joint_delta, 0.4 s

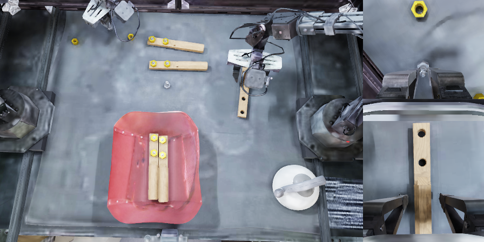R joints -40 5 37 15 55 -130, 146 -221 32, -24 3 -97, 15 99 0, 47. L joints 56 23 11 -1 56 85, 350 237 26, 0 0 -100, -87 49 0, 9. Camera -246 -27 831, 30 1 -95, 3 -100 0

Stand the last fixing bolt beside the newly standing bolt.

R500518508506477491499 L496465480497556505491
